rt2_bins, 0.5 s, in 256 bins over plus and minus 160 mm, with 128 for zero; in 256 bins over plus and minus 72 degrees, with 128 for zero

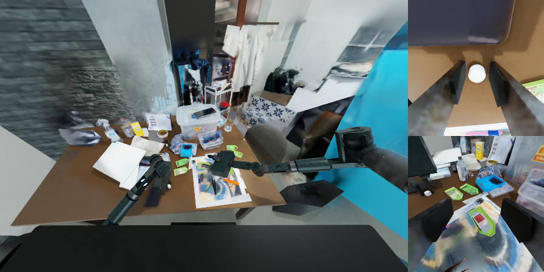R 504 -22 110, 41 79 -45, 89 -46 -1, 66. L 390 218 14, 0 1 -100, 100 -9 0, 30. Base. Camera 108 2 721, 71 0 -70, 0 -100 0

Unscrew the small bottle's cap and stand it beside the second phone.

0 128 128 128 128 128 128 44 125 129 161 129 129 128 143 128 128 128
